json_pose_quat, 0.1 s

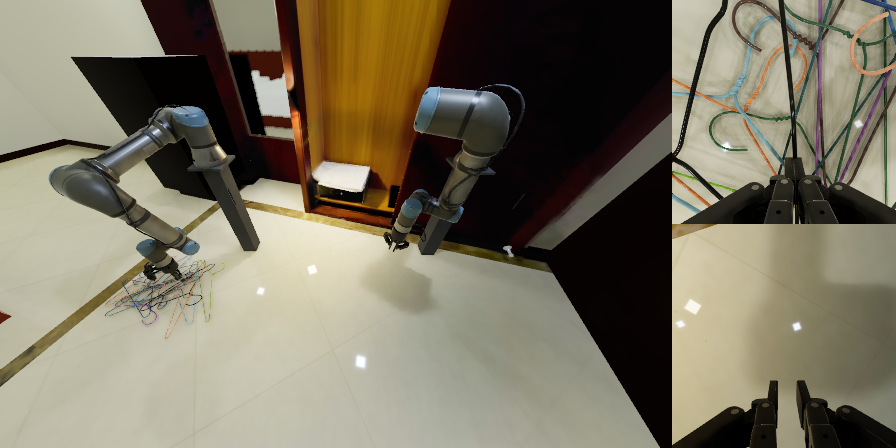R -233 -292 293, 10 4 -99, -51 -85 -8, 20. L -317 927 65, 0 0 -100, 63 77 0, 3. Camera -891 -8 1075, 73 2 -68, 3 -100 0
{"right": {"position": [-0.233, -0.292, 0.293], "rotation": [0.031, -0.962, 0.269, -0.045], "gripper": 0.020}, "left": {"position": [-0.317, 0.927, 0.065], "rotation": [0.001, -0.337, -0.942, 0.001], "gripper": 0.003}}

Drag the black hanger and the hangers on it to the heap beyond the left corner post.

{"right": {"rotation": [0.031, -0.962, 0.268, -0.046]}, "left": {"position": [-0.315, 0.926, 0.064], "rotation": [-0.001, -0.337, -0.942, 0.001], "gripper": 0.000}}
